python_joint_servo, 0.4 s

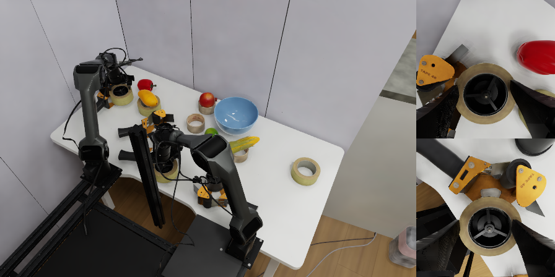R joints 73 119 -81 -4 44 18, 137 115 72, 9 21 -97, 85 -53 -4, 89. L joints 30 123 -89 -1 43 -4, 417 544 69, 24 14 -96, 56 -83 2, 88. Camera -435 -399 1144, 56 30 -77, 48 -88 1
right.servo_j([1.272, 2.084, -1.416, -0.077, 0.768, 0.310])
right.gripper.move(0.089)
left.servo_j([0.518, 2.143, -1.548, -0.016, 0.755, -0.069])
left.gripper.move(0.088)

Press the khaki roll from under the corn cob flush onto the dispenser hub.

right.servo_j([1.270, 2.096, -1.386, -0.103, 0.750, 0.322])
left.servo_j([0.520, 2.155, -1.528, -0.025, 0.777, -0.070])
left.gripper.move(0.089)
